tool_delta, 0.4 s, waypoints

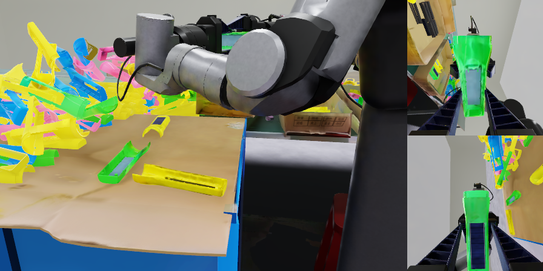R 50 24 850, -77 0 -63, 0 100 1, 55. L 64 25 820, 51 -5 86, -3 -100 -4, 42. Camera 261, 0 32 95, 100 0 0

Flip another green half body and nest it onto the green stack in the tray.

R500500501500500501470 L500500500500500500483
